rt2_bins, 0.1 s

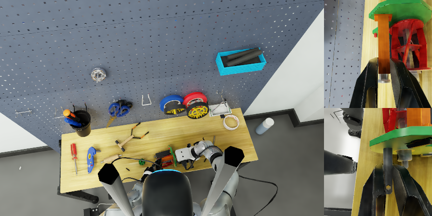R 245 -89 46, -14 58 -80, 97 22 -1, 10. L 240 5 77, 75 -50 -43, -55 -11 -83, 13. Camera 6 17 1128, 43 -3 -90, -4 -100 1

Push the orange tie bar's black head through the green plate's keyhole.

0 128 128 128 128 128 128 255 128 128 128 126 139 128 255
